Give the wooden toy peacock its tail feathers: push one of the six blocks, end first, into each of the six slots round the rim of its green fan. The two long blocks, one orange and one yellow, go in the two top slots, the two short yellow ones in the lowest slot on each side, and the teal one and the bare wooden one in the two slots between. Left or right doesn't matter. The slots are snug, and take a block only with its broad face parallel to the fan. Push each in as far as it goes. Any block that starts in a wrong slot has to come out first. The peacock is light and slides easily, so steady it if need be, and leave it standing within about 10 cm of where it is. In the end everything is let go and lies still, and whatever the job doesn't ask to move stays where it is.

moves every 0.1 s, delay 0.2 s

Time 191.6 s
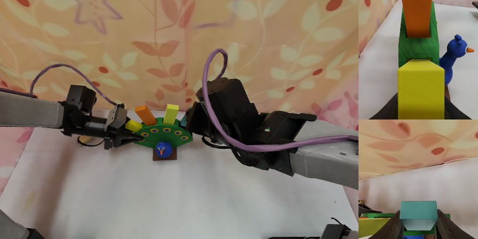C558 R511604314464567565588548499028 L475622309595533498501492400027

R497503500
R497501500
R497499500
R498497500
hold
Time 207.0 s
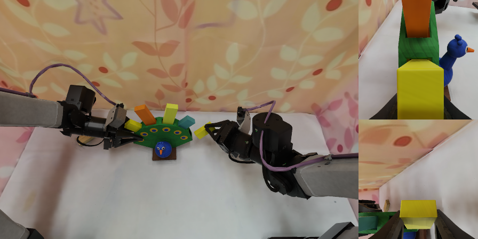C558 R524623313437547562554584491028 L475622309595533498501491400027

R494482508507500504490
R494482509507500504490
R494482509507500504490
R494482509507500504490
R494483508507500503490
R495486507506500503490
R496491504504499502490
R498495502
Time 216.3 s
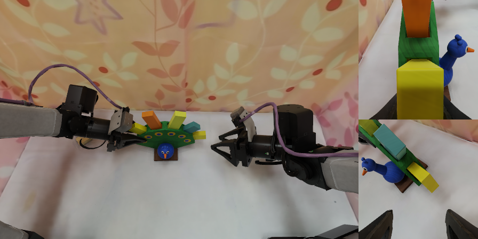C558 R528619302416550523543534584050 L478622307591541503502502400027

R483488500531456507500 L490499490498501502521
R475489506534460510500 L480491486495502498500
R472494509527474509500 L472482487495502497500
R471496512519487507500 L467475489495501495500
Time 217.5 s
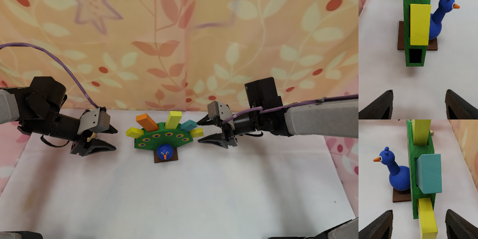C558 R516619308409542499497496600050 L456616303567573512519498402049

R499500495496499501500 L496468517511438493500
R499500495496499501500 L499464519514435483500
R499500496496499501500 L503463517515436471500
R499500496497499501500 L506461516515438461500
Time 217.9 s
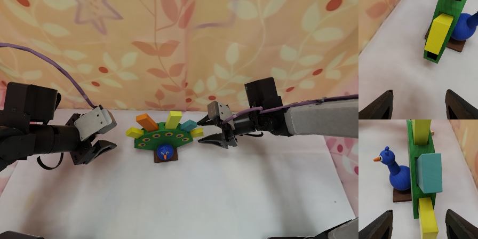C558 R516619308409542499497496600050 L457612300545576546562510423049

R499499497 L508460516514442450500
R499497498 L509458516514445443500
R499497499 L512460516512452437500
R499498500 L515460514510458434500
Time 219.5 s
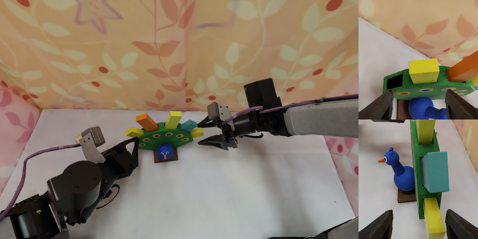C558 R516620307409541497497500600050 L470611298532539586576435501049

L502486507503499493500
L502486507503499494500
L503487506503500494500
L504488505503500495500
L504489503502501496500
L503492502501500497500
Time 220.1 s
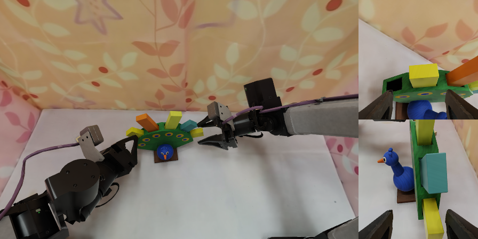C558 R516619307409541497497499600050 L470610299532537587574432501049

L502494502
L502497502
hold
hold
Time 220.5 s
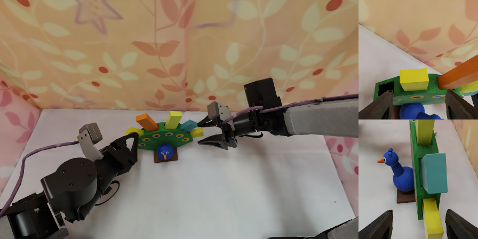C558 R516619307409541497497499600050 L470608300534534588571430500049

L499502500
L499503499
L499503499
L499503499
L499502500
L499502500
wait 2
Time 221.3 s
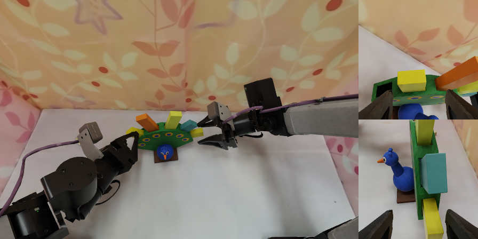C558 R516619307409541497497499600050 L471608300534535588571430500049

hold
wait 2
L501503501501497499500
L503506501502493499500
L503505502503492498500
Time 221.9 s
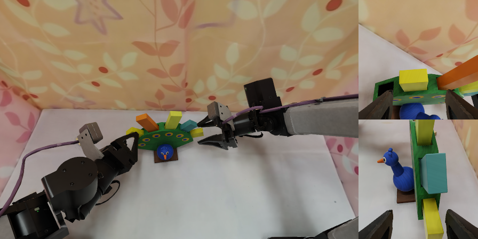C558 R516619307409541497497499600050 L470608300533536588572431501049

L502498502504492496500
L499491507506494494500
L499491509506495495500
L500493507504497496500
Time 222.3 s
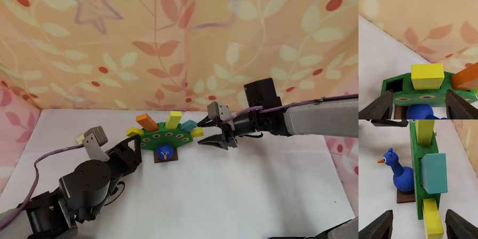C558 R516619307409541497497499600050 L471612301526536590572431506049

L501495507504499497500
L502494508504499496500
L502497509502499498500
L504497509500499499500
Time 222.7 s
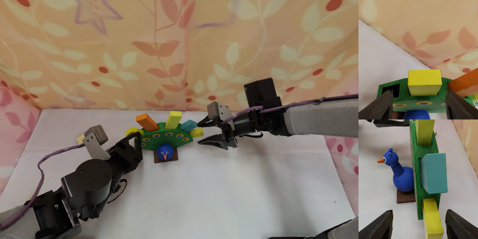C558 R516619307409541497497499600050 L470612302525534591571430506049

L505495507
L504498503
L501503499
L500504498
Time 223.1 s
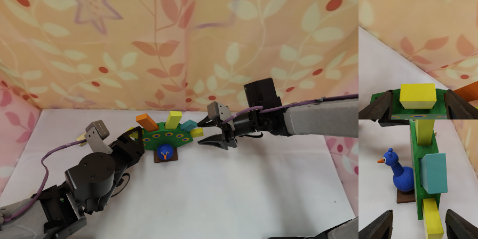C558 R516619307409541497497499600050 L472610305524533591570429507049

L500504498
L500504498
L500503498
L500503498
L499503499
L499502499
L499502499
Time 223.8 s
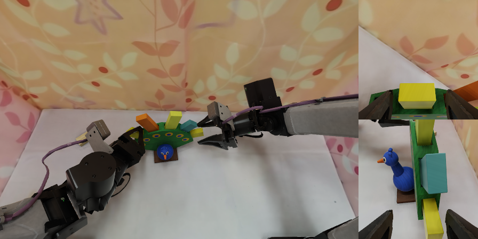C558 R516619307409541497497499600050 L472611305525533591570429507049

L499502499
L499502499
L499502499
L499502499
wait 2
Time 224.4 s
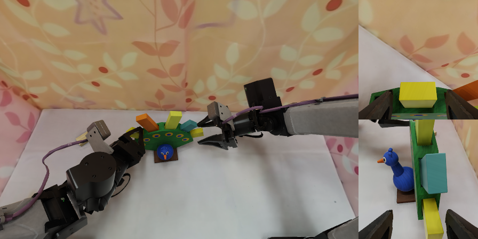C558 R516619307409541497497499600050 L472611305525534591571430507049

hold
hold
L500499500500500500460
L500499500500500500460
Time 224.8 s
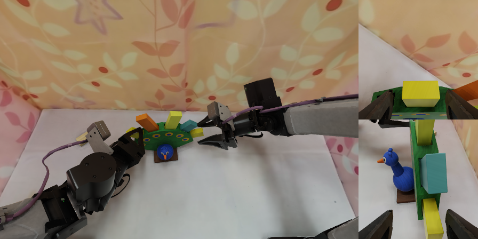C558 R516619307409541497497499600050 L472612305525534591571430507040

L500499500500500500469
L500500500499500501473
L499500500500500501472
L500500500500500501473
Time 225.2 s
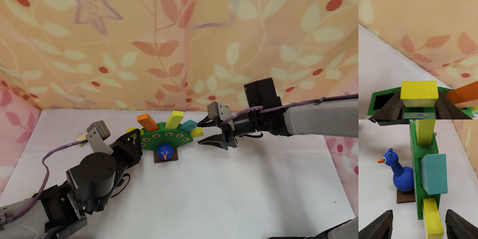C558 R516619307409541497497499600050 L472612305525534591570429507028

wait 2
L499499500
L498498500
L496497500
L495495500
L493493500
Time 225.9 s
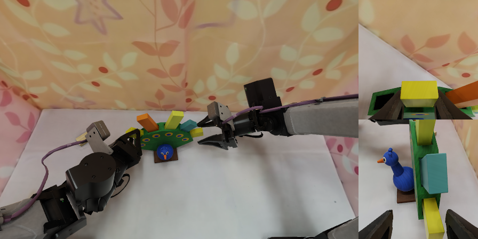C558 R516619307409541497497499600050 L471611304525534591571430507028

L492492500
L492492500
L492493499
L493494499
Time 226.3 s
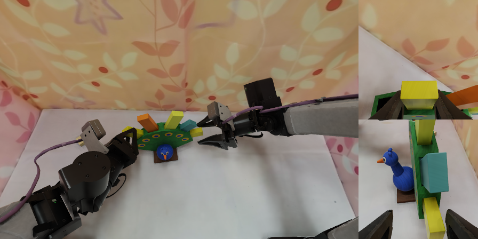C558 R516619307409541497497499600050 L469609304524534591571430508028

L493494499
L493494499
L493494499
L493494499
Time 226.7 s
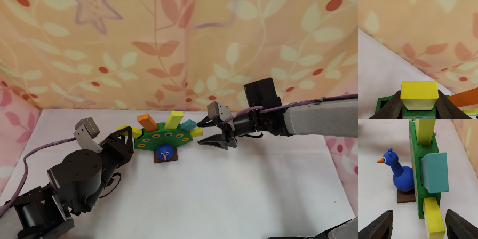C558 R516619307409541497497499600050 L467607304523534591571430508028

L494494499
L496496500
L499498500
hold
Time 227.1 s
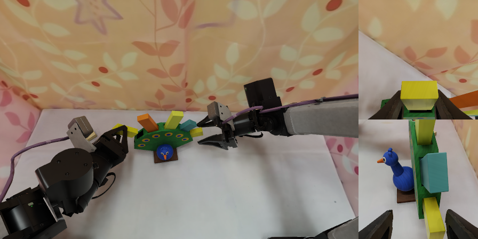C558 R516619307409541497497499600050 L464605303523534591571430508028

L502497501
L502496502
L502496502
L502495502
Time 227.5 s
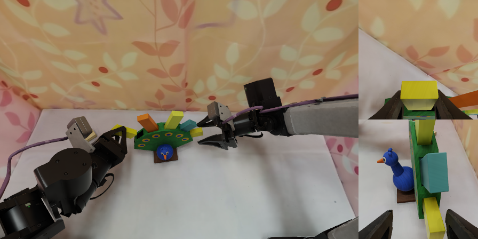C558 R516619307409541497497499600050 L464606303523536590572431509028

L501495502
L501495502
L501496502
L501497501
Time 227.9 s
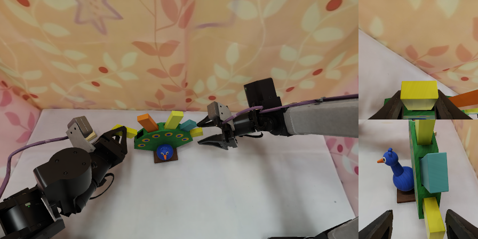C558 R516619307409541497497499600050 L464605303524535591572431508028

hold
hold
hold
hold
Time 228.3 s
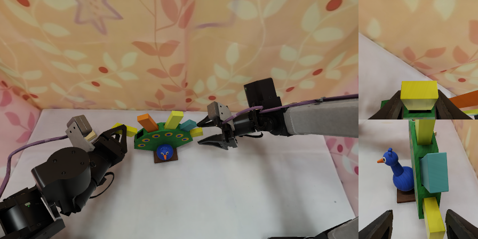C558 R516619307409541497497499600050 L464604304524534591571430507028

R491501506501501500500 L499502498498503502490
R482502512503501501500 L498504497497506505490
R475505513 L496504497496508506490
R474506513501501501500 L495504498496509507490
R478505510 L495505499495511508490
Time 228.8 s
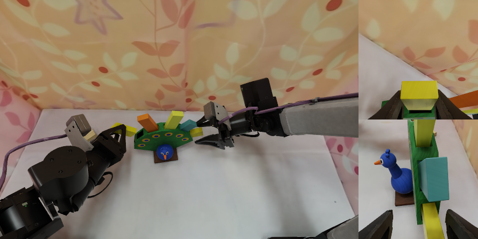C558 R512621308409541497496498600050 L463604304526535590572431505028

R481504508 L496504500495513508490
R487503504500501500500 L497502503495514506490
R491503502 L499498505495515504490
R496502502499500500500 L499497508495515502490
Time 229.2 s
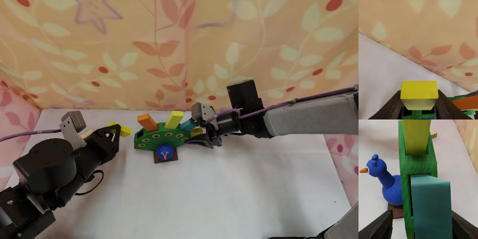C558 R505623309409542496495499600050 L459605305530540586577436503028

R498502501 L500498509495515501490
R499501501499500500460 L502502510493515498490
R500501501499500500460 L505503511492515496490
R500500501499500500468 L507504513491514493490
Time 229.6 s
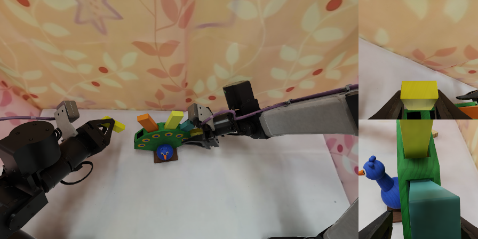C558 R504624309409542496495499600032 L455605310536545582578437500028

R500501502499501500473 L507505513491513491490
R501498504497502502473 L507506514490512489490
R501496506495504503473 L507506514490512488490
R501493508492506505490 L509504514490511487490
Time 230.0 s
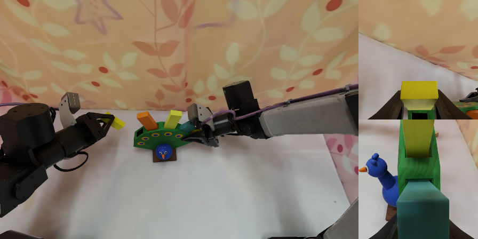C558 R504624309409542495495499600027 L454610315546551573573432502028

R500491508489507507490 L509503512491510487490
R501491508487507509490 L510503509491509487490
R502491507487507509490 L509503508491508487490
R503491506487507509490 L507502506491506488490
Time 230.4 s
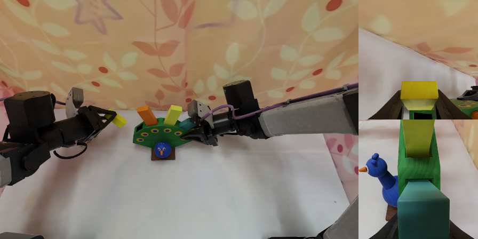C558 R504623311408539498501509600027 L454613320556553563566425505028

R504492504487507509490 L506501504492504489490
R504495501491504506490 L508499502493503492490
R505499497494501504490 L510499502495502494490
R504499496497499503490 L511498502496501496490
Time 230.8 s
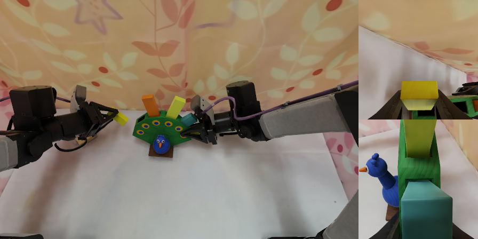C558 R504623313406535501509521597027 L455615322563552558560420507028

R504499496498499503490 L512499501497500497490
R504499496498499502490 L511498500498501498490
R504499495498499502490 L509499499
R504499495498499502490 L506499500
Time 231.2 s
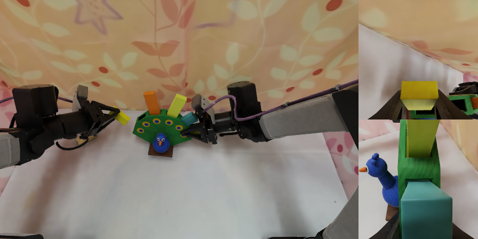C558 R504623313406534501509522597027 L456615322564552557558419509028

R504499495498499502490 L504499501
R503499496498499502490 L504499500
R502499496 L504499500
R501499497 L504499500
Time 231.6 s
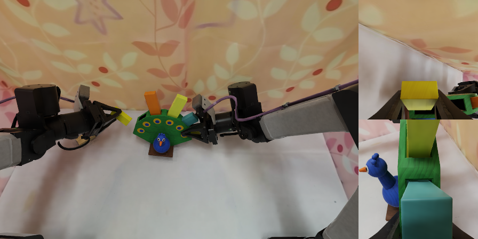C558 R505623313406534501509523597027 L457615322564552557558419509028

R500499497 L504499501
R500499498 L502499501
R499499498
R499499498
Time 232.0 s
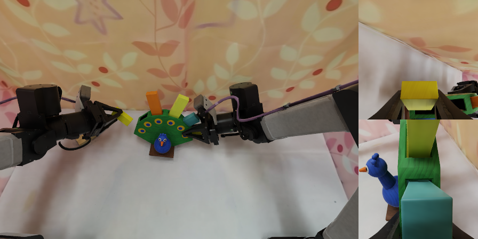C558 R506623312406533501509523597027 L458614322564552556558419509028

R499499498
R499499498
R499499498
hold
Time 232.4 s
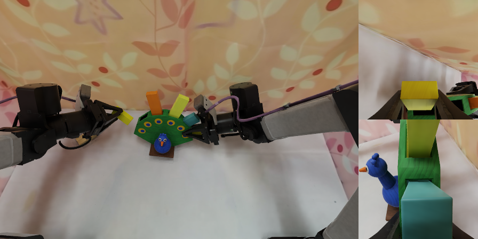C558 R506623312406533500509524597027 L458614323564552556557419510028

hold
L502502495497500500490
L504503491494500501490
L506504488493500501490
L505502489494500501490
L504500491496499501490
L504499494
L506498497
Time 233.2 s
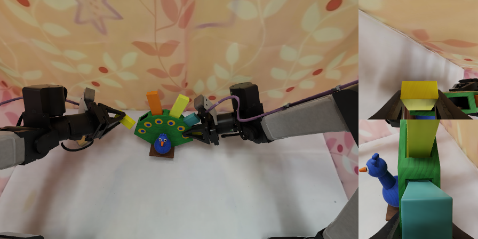C558 R506623312406533500509524597027 L460616320564556552558420515028

L507497500
L505497501
L502496501
L501497501
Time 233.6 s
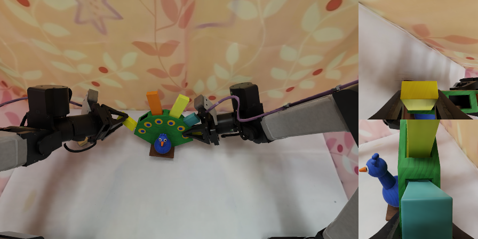C558 R506623312406533500509524597027 L462617319563558552559421516028

L501497501
L500497501
L500497501
L501497501
L501497501
L500497501
L500497500
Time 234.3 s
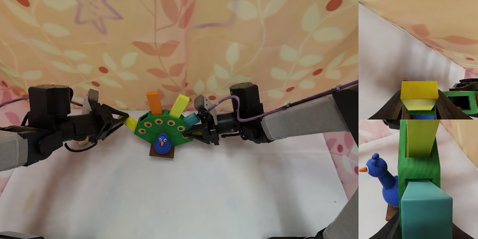C558 R506623312406533500509525597027 L462617319563558552559421517028

L500497500
L500497500
L500498500
hold
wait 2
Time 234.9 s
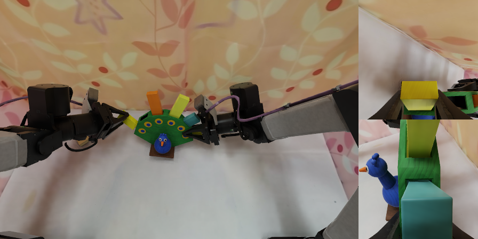C558 R506623312406533500509525597027 L462616320563557553559420515028

L501499500
L502498501501499500490
L503498501
L504498501
L504500500501497499490
L504501499502496498490
L504503497504491495490
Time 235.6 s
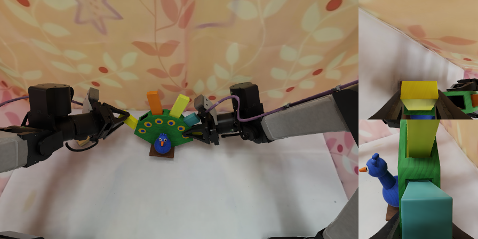C558 R506623312406533500509525596027 L463615320563557553559421516028

L505505494506487491490
L506505494506483489490
L506505495505483489490
L506505496503484489490
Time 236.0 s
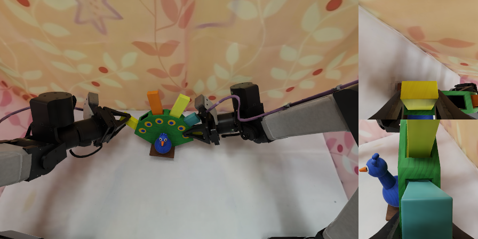C558 R506623312405533500509525597027 L464616318559550563552416517028

L506505497502487491490
L506505498502489492490
L505505498502490493490
L504504498502492494490
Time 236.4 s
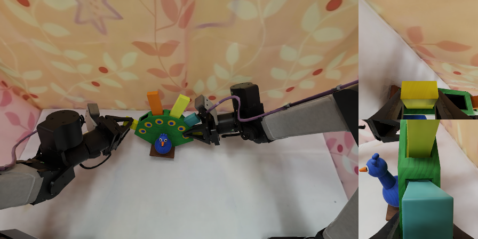C558 R506623312405533500508524597027 L466618316554544572543412521028

L503504498501495496490
L503504498500498497490
L503503498
L503503499
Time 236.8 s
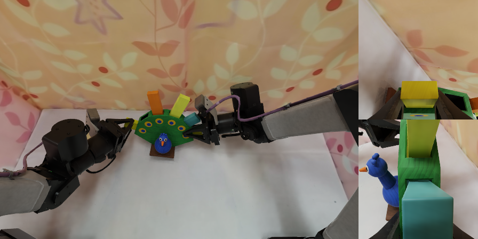C558 R506623312405533500509525596027 L466618316550540577538410522028

L504503498
L504503498
L503503498
L503503498
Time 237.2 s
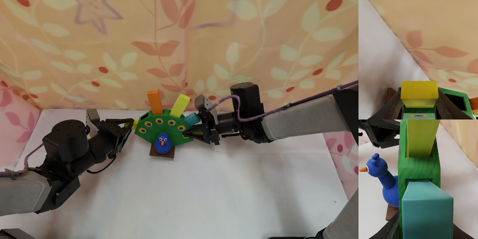C558 R506623312406533500509525596027 L466618316549539578537410522028

L503503498
L503502497
L503502497
L503502497
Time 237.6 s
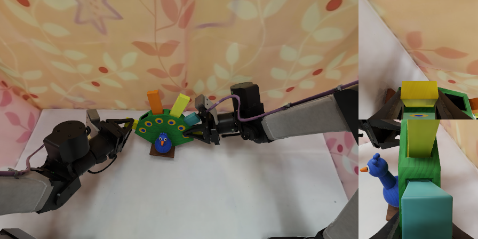C558 R506623312406533501509525596027 L466619316549539578537410522028

L503502497
L503502497499502500530
L503502497499502500530
L502502498499502500526
L494502502
L494502502
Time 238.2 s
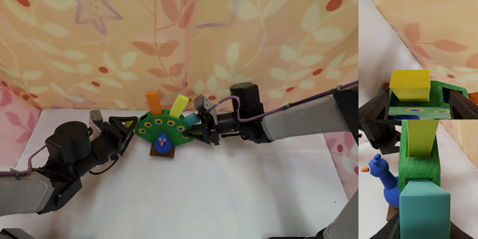C558 R506623312406533500508524597027 L469619315552539576536409521057

L495502502
L496502501
L495501502500498502500
L493500503500497502500
L490501499499497502500
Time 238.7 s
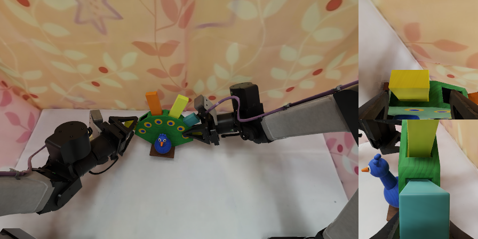C558 R506623312406533500508524597027 L469619315553539576536409521057

L487502494497497503500
L485500487497498503500
L485500480496499503500
L475501478493502503500
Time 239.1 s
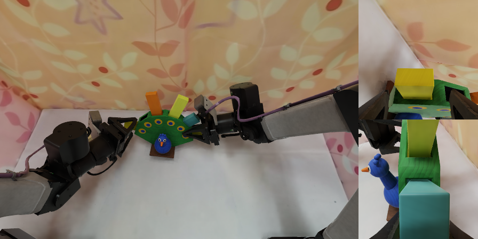C558 R506623312406533500508524597027 L467618313553540575536410523057

L466503479490504502500
R501503496504497497490 L442506491480486496492
R500507490508494494490 L429513496470469489492
R500507489512492493490 L431517498462460481495
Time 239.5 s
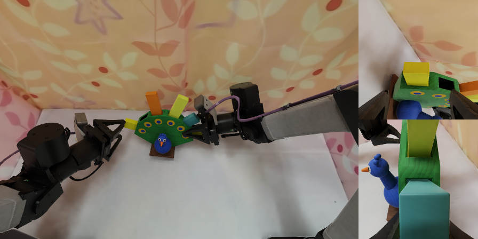C558 R506623312406533500508524597027 L456615310551542575533410528054

R499507488514492492490 L438514500460457474500
R499507489514492492490 L451518495456460471500
R499506490514492492490 L459522489453463469500
R499505492512494493490 L469527485451467469500
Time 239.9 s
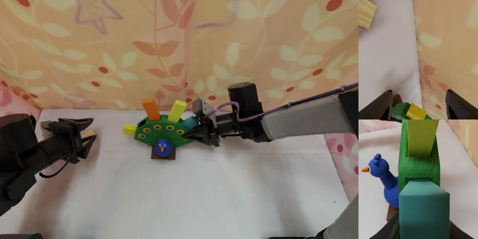C558 R505623309407537497500508600027 L433618312531562572490427567050

R499505495509495495490 L475528482450469469500
R499503497506497497490 L482526484454472473500
R499502498503499497490 L485522487459475477500
R499502499 L489518491466479482500
